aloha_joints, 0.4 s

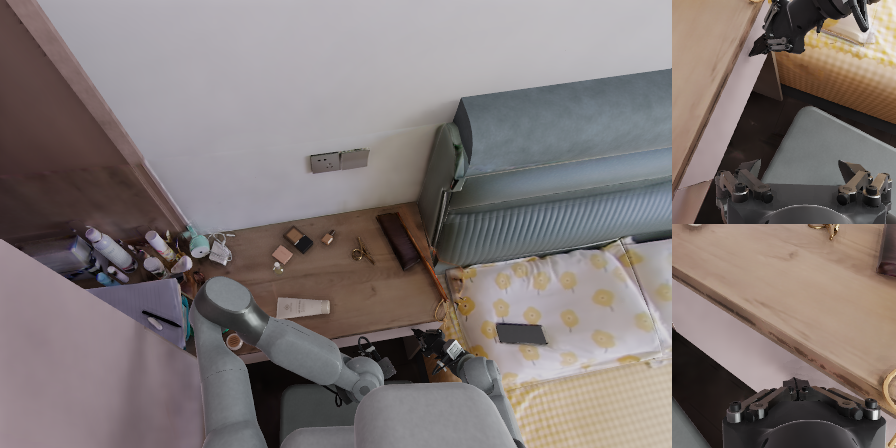R joints 94 -69 -146 99 -12 -15 -40, 389 -197 -53, 57 44 -70, 69 -71 11, 0. L joints -18 -74 91 -121 -120 29 -58, 218 -64 80, 13 -24 -96, -88 -48 0, 89. Camera 63 53 1361, 46 -1 -89, -3 -100 -1
[-0.307, -1.294, 1.580, -2.117, -2.099, 0.509, -1.008, 0.99, 1.636, -1.211, -2.542, 1.731, -0.215, -0.270, -0.700, 0.00]

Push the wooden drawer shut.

[-0.307, -1.294, 1.580, -2.117, -2.099, 0.509, -1.008, 1.00, 1.490, -1.212, -2.480, 1.869, -0.192, -0.255, -0.686, 0.46]
